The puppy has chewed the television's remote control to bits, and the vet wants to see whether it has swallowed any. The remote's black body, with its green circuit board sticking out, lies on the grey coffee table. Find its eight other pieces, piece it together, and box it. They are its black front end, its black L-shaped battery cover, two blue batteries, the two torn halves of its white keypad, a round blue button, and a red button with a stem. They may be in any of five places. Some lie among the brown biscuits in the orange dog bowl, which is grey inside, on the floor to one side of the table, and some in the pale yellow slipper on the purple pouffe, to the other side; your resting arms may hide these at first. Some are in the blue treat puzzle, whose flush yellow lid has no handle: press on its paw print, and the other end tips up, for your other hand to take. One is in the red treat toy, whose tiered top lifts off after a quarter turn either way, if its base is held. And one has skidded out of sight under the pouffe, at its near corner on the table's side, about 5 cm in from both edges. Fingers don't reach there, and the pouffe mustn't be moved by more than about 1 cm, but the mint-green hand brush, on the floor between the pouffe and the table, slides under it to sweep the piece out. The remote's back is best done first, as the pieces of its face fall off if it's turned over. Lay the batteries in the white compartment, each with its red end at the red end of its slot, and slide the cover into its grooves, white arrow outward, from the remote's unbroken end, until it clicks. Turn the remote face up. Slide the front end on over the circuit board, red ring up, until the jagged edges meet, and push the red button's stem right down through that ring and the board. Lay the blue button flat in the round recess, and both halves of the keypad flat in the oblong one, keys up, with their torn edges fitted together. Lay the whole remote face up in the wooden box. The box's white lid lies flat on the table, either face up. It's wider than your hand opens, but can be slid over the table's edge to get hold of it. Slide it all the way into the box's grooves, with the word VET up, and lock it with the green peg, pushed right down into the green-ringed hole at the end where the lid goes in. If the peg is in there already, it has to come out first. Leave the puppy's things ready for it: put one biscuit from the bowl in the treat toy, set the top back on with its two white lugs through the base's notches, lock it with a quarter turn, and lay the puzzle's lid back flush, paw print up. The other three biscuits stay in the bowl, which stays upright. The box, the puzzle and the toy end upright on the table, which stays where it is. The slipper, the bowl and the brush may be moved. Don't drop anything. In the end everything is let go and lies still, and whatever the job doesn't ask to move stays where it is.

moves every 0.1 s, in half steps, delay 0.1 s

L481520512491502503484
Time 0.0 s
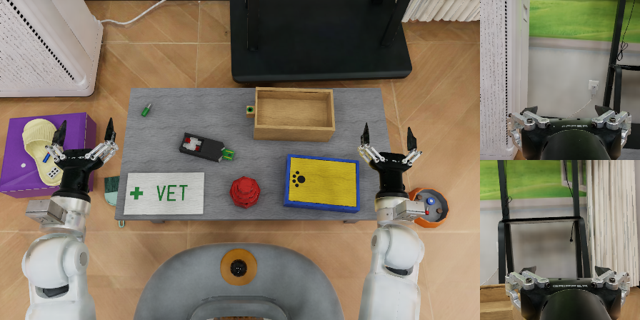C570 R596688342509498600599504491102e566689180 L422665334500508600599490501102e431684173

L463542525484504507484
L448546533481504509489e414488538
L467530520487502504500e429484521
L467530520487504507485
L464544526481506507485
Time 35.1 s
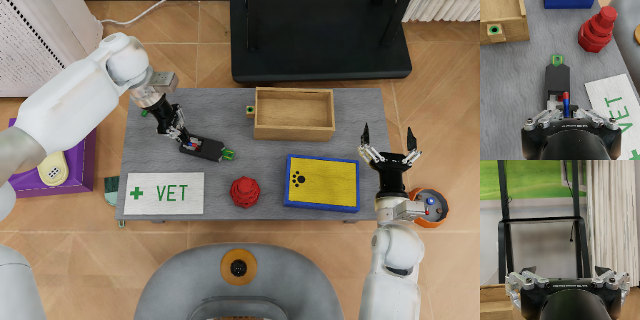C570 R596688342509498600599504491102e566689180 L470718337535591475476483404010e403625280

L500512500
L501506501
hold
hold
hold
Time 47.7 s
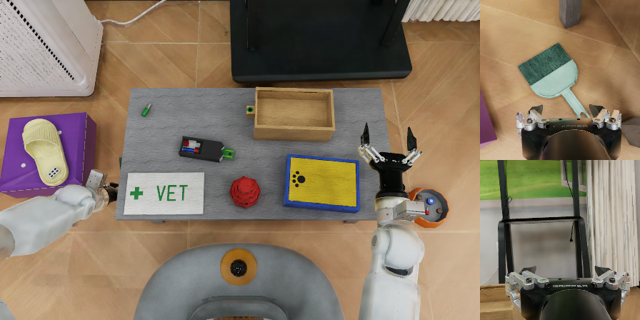C570 R596688342509498600599504491102e566689180 L408792326518591538592498462084e386645253

hold
L501522504
L504542507
L505544509
L500534508
L491518505501496501493
L492506500501492501493
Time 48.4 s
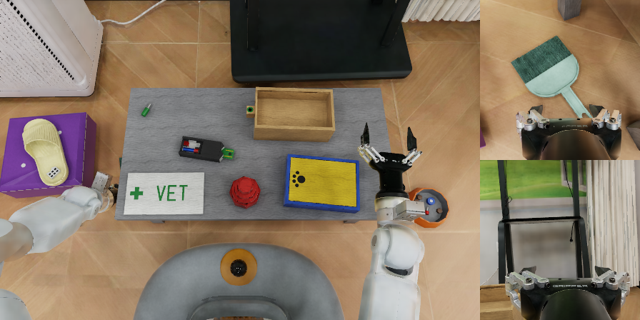C570 R596688342509498600599504491102e566689180 L409800327518591538592498461083e391651255

L489498497501490501485
L490496493500492500489
L489496491500492500484
L487496493500490500489
L489496491499490499483
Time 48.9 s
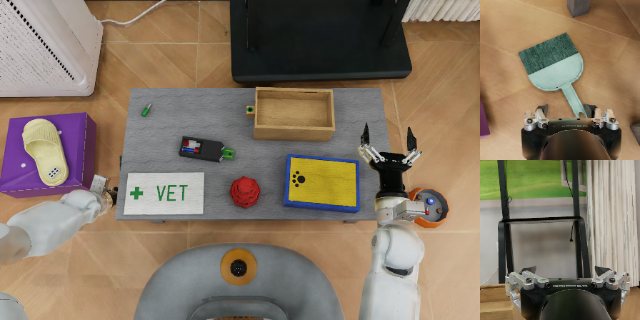C570 R596688342509498600599504491102e566689180 L406800325514591540595499468063e389651253

L489498491500490500488
L487498493500490500483
L490498493500490500488
L486498494500488500482
L489498491500488500488
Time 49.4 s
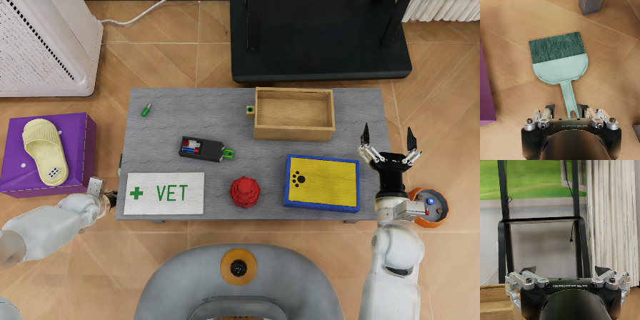C570 R596688342509498600599504491102e566689180 L403799323511591541597499476039e388650251

L493498493500494500492
hold
hold
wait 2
L500500503500494500500
L499500501500488500500
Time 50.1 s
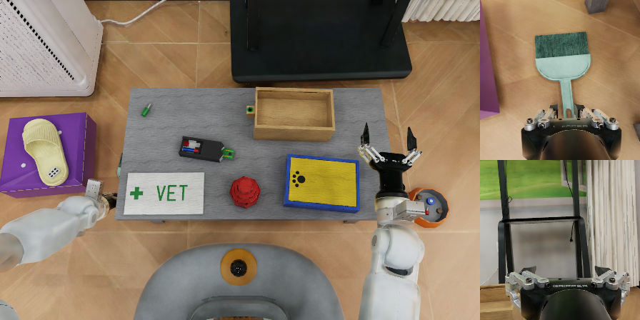C570 R596688342509498600599504491102e566689180 L402799322509591541598499480029e387650250

L501500499500492500471
L501500499500496500471
L497500500500498500481
L497500500500498500481
L497500500500498500481
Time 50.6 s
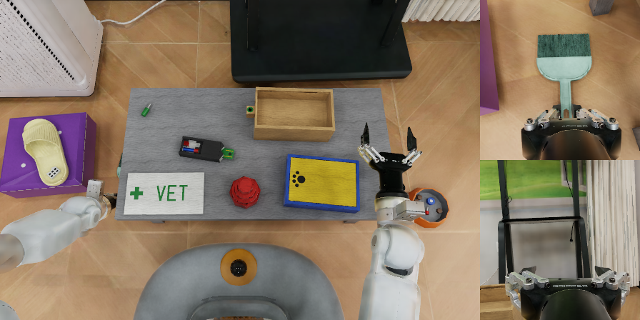C570 R596688342509498600599504491102e566689180 L402799322508591542599499484019e386650249

hold
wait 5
L493494479
L488488456500496500490
L485492435500494500490
L492498425499494499490
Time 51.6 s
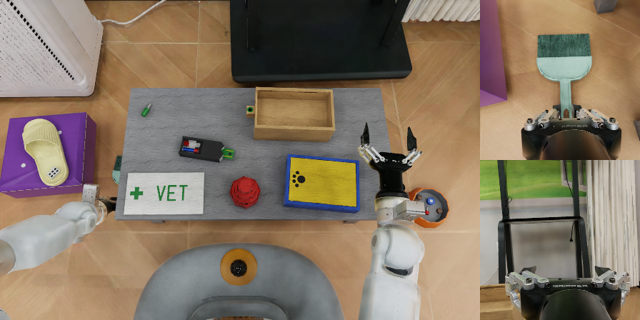C570 R596688342509498600599504491102e566689180 L399797317506590543599499487019e383647246

L497502445
L496500446499496499490
L493498440501494499490
L492502439500494500490e481496463
L504502438497488500490e485498461
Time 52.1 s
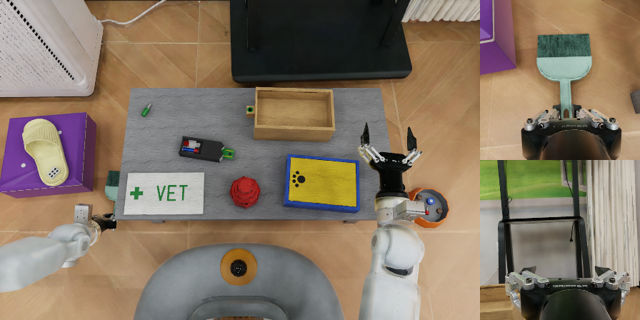C570 R596688342509498600599504491102e566689180 L396797303504590543600499492019e378644239

L511498437499482499490
L514498445500486497490
L514500442501484499490
L514498437501476499490
L518502444499482499490
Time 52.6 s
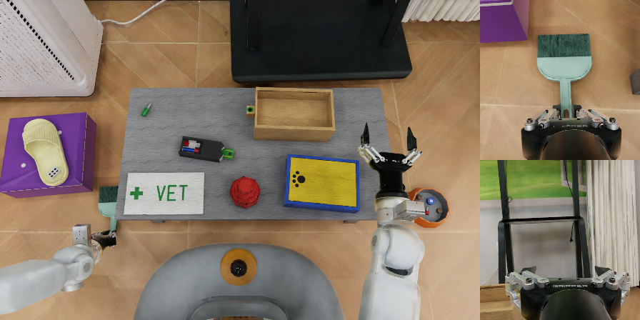C570 R596688342509498600599504491102e566689180 L396797288497590543600500508019e375643231

L492500463499486499490
L467498474501484499490
L440500480500486500490
L432502490500490500490
L443498501501492501490e493496481
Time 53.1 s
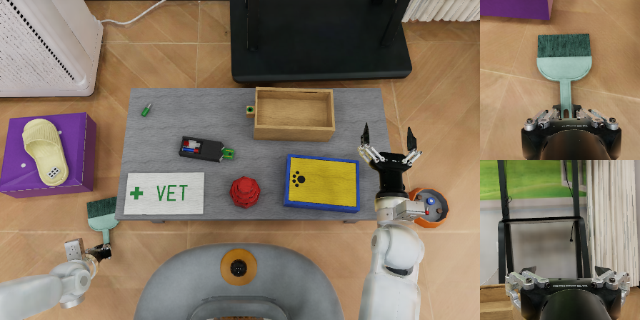C570 R596688342509498600599504491102e566689180 L390797280492590542598498522019e373642227

L444500496499492501490e495496480
L439502497500492500490
L442500500501492501490
L442500497501492501490
L438500498500492500490
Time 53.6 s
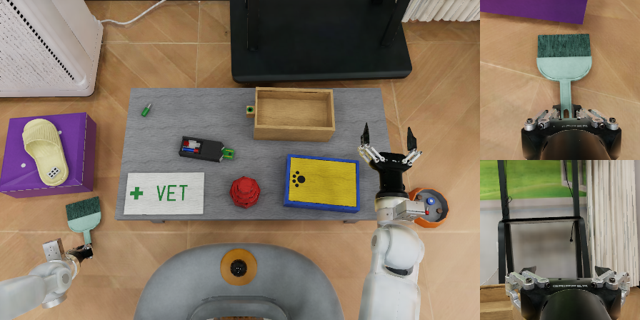C570 R596688342509498600599504491102e566689180 L375797279488590541596499529019e372641224

L442500497499494501490
L441500499500492500490
L439502497500490500490
L445500497500494503490
L446500499500494500490
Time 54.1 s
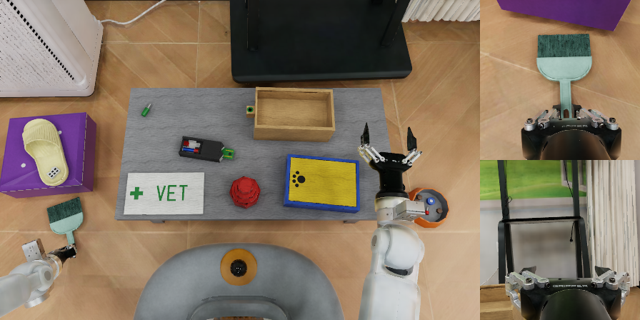C570 R596688342509498600599504491102e566689180 L361797278485590540593499536019e372641223

L436500497500490500490e502508487
L446500499501492501490e502508487
L468502516
L477504533500498500490
L483500555
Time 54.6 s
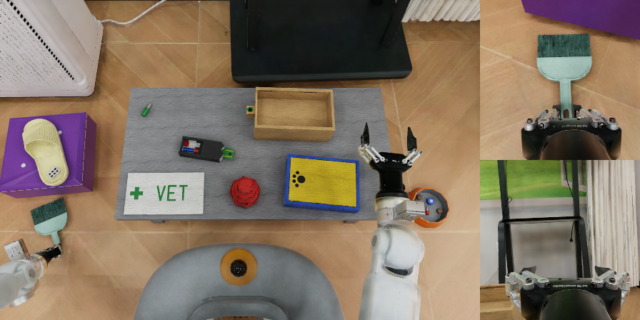C570 R596688342509498600599504491102e566689180 L349797279483591539591500541019e372642222

L493498565
L498500565
L497500564
L496500565
L496500565
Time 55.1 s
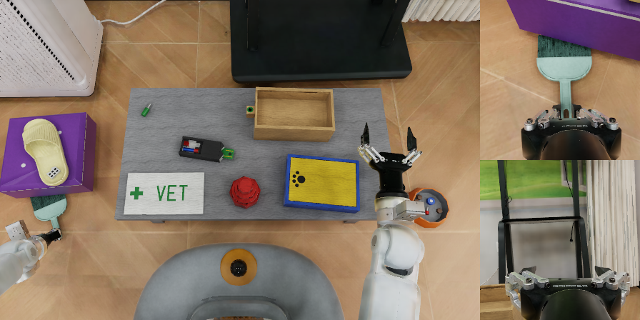C570 R596688342509498600599504491102e566689180 L346798292482591538591500542019e375646227

L496500545501516499490
L495498527501530499490
L486500508499534501490e508514503
L491502511499536501490e514520506
L501502510500530500490
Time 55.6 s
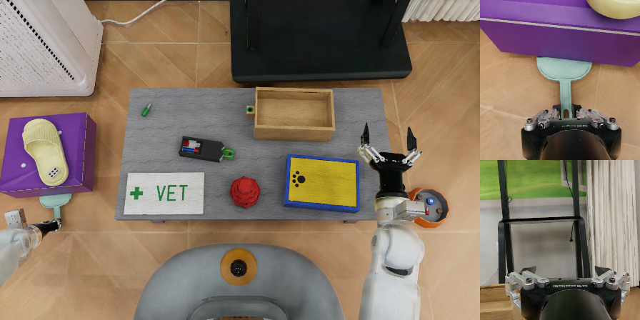C570 R596688342509498600599504491102e566689180 L346798300492591541598499522019e378650231

L503502509501524501490
L520500509500512500490
L538502508
L552500508
L554500507
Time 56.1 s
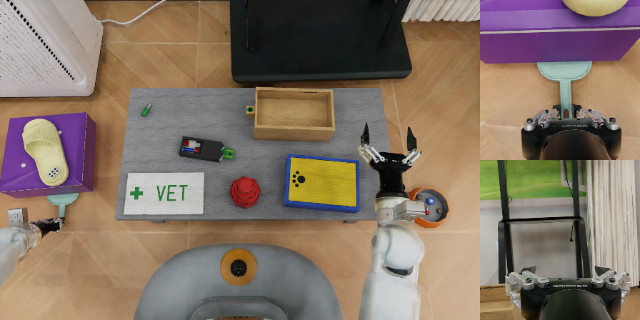C570 R596688342509498600599504491102e566689180 L349798301496591542600500510019e379651232

L551500510
L551500510
L549500508
L549498508
L548498510
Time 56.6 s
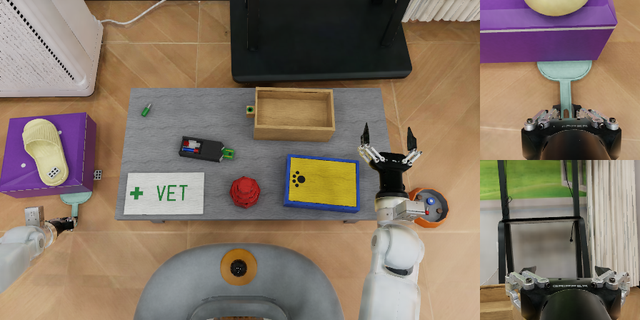C570 R596688342509498600599504491102e566689180 L360798302496591542600500509019e377649231

L546498511
L541498511
L537498509e499504490
L532496508e499504490
L530500502
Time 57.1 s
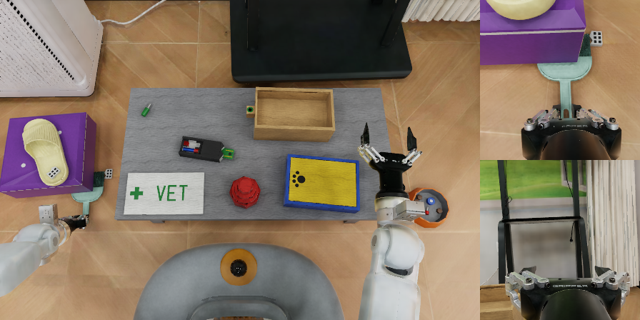C570 R596688342509498600599504491102e566689180 L370798304497591542600499509019e377648231

L527500502
L525500503
L506500492
L488500484
L476500481
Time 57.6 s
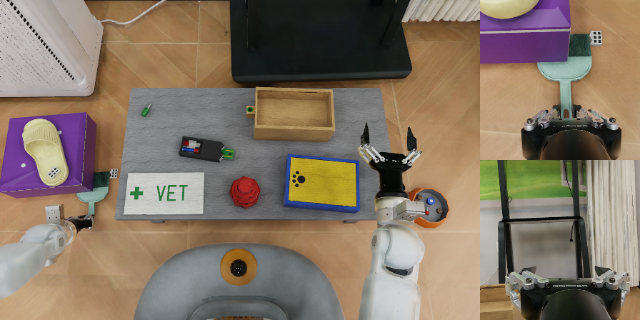C570 R596688342509498600599504491102e566689180 L373798303497591542600499509019e377648230

L483500488
L488502490
L489502491
L486502488
L486500488
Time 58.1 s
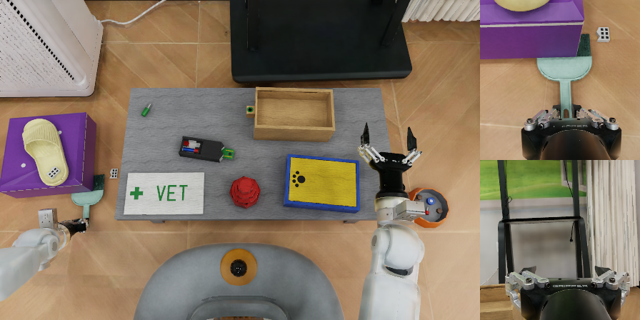C570 R596688342509498600599504491102e566689180 L369798301497591542600499509019e376648228

L488500487
L486502488
L492502491
L496502496500502500517
L500500497500502500517
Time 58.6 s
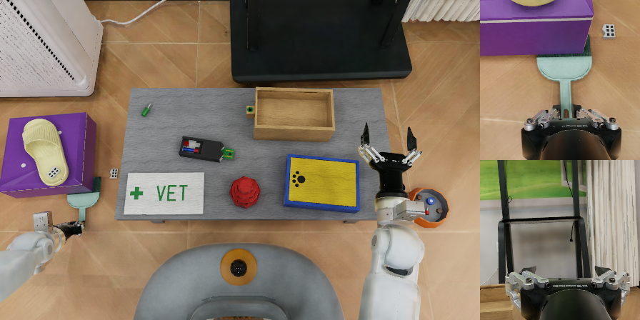C570 R596688342509498600599504491102e566689180 L367798299497591542600499509020e376647228

L500500497500500500515
L501502499500500500505
hold
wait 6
R478508488496488496500 L504470493
R454516478490478493500 L510442485
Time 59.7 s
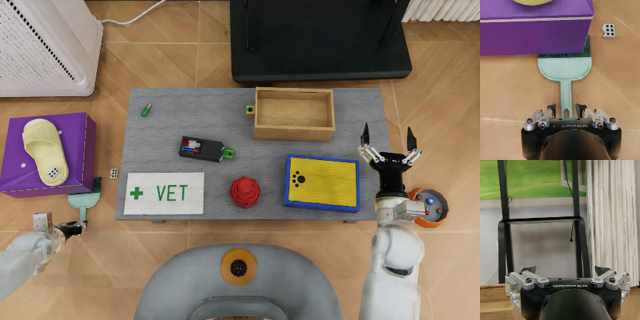C570 R595688342508499600600504492102e567689179 L367797298497591542600499509035e375646227

R460516478490480493500e577472462 L510442488
R458512479492480494500e587466467 L538454488500502500500
R450518476490476493500 L557460484
R448518475490478493500 L568460482501504499500
R455516476490480493500 L567460480500504500507
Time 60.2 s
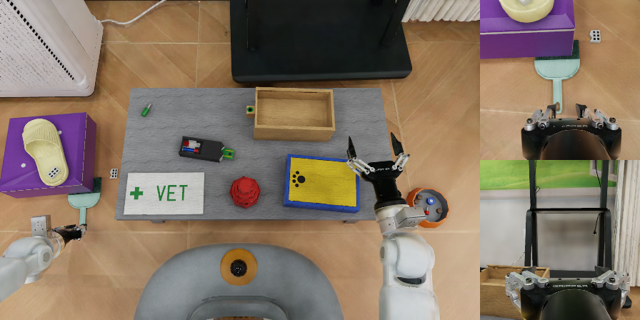C570 R584691336489507599599498511102e581683173 L373786294496591542600501508035e369635222

R455516476490478493500e553474486 L566462476499504501507
R455516476492478494500e553472489 L571462476499504499505
R471512484494486494500 L547474486
R471512484493486496500 L543474487
R459514481492480494500 L547466483500500503500
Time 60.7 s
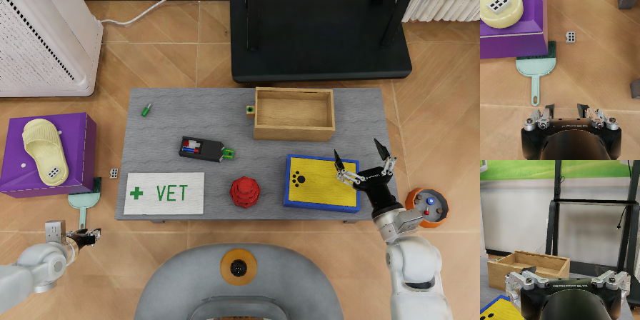C570 R575695332474514595596494527102e591678170 L387778289497591542600501506042e367629219

R452514476492478494500 L566460479499502501500
R471510484496486496500 L548476487e496494484
R471510484494486494500 L544474488500504500506e496494484
R461514479492482494500 L548464487501504501506
R452516476490478493500 L567456486500504500505
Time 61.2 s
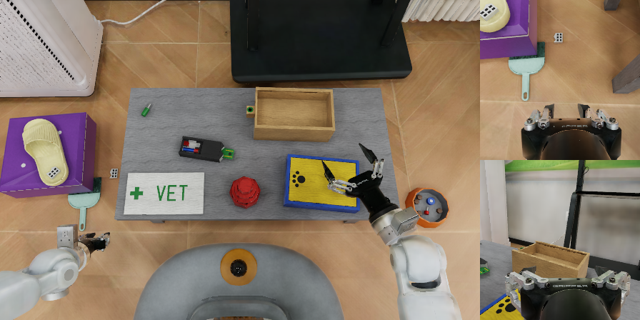C570 R566698327460521589590492542102e597675170 L398771285495591542600503505045e366627216

R472510485493486496500 L541472491
R472508485496486496500 L543470495500504497500
R459510481493480496500 L545460495500506500500
R454514478490478493500 L561450497500508500500
R473506489496488496500 L541468502
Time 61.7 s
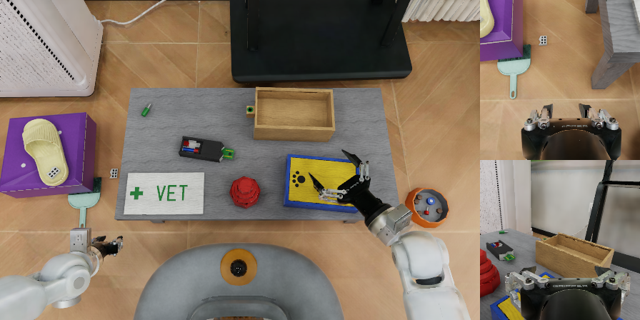C570 R556701322448530580582491557102e604672172 L411762281497591541600503501048e366624215

R471506487496486496495 L538466505501504499500
R461512479493480493495 L545458504501506501500
R455512479492478491500 L562448504501508499500
R472506488496486496500 L541466505501506499500
R472506488496486496500 L538464508501506499500
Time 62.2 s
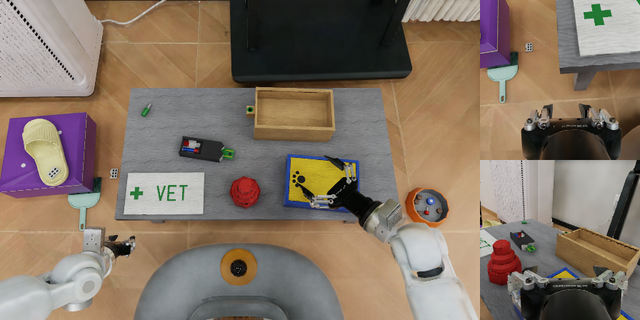C570 R548704318439537570572491569097e610669177 L422754281499591541600503496048e365623215

R462512481493482496500 L544456508501508501500
R455514479492478494500 L561444511501510499500
R472510488494486494500 L542464510501506499500
R475510488494486494500 L542464510503506497500
R465512481493482493500 L548456507501508499500
